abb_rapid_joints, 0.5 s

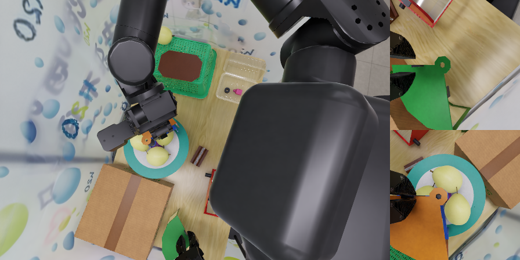R joints -106 -35 110 -125 -154 40 -62, 291 -46 338, 10 7 -99, 70 -71 3, 5. L joints -50 102 -107 -147 -125 -35 -17, 119 291 172, 19 -20 -96, 72 70 0, 21. Camera 156 19 973, 4 -15 -99, -97 -25 0
T_ROB_R: MoveAbsJ [-105.7,-34.7,110.1,-124.7,-154.4,40.5,-62.5], vmax, fine, tool0;
T_ROB_R: g_MoveTo 4.6;
T_ROB_L: MoveAbsJ [-49.7,102.3,-107.5,-147.5,-124.7,-35.1,-17.1], vmax, fine, tool0;
T_ROB_L: g_MoveTo 20.6;

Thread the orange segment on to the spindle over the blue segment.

T_ROB_R: MoveAbsJ [-104.8,-34.6,110.4,-124.6,-153.1,40.0,-62.3], vmax, fine, tool0;
T_ROB_R: g_MoveTo 0.0;
T_ROB_L: g_MoveTo 19.9;
